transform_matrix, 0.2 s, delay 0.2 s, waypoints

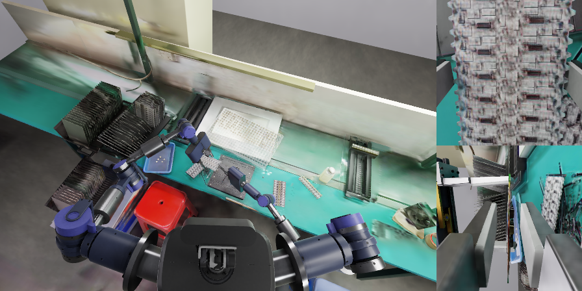R 494 -18 108, 70 69 -17, -9 -15 -98, 16. L 532 62 98, -15 -38 -91, -86 50 -7, 76. Camera -119 6 1272, 54 0 -84, 3 -100 2
right matrix: 0.705 -0.086 0.704 0.494 -0.708 -0.152 0.690 -0.018 0.047 -0.985 -0.168 0.108; gripper: 0.016
left matrix: -0.482 -0.863 -0.150 0.532 -0.776 0.500 -0.384 0.062 0.406 -0.069 -0.911 0.098; gripper: 0.076

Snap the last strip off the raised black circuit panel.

right matrix: 0.699 -0.086 0.710 0.488 -0.713 -0.158 0.683 -0.018 0.053 -0.984 -0.172 0.108
left matrix: -0.477 -0.867 -0.143 0.532 -0.782 0.493 -0.380 0.063 0.401 -0.069 -0.914 0.097; gripper: 0.062
